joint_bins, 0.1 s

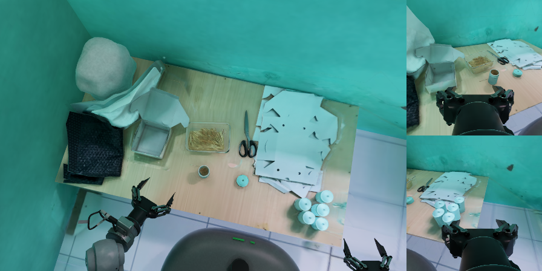R joints -111 77 72 136 14 -36 -42, 297 -332 111, 76 22 -60, 28 -96 -1, 97. L joints 110 -82 -75 -136 -12 35 47, 295 330 121, 78 -22 -59, -27 -96 1, 97. Camera 257 170 1236, 21 6 -98, 26 -97 -1

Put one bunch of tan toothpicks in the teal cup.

128 128 128 128 128 128 128 255 121 141 130 130 128 138 130 148
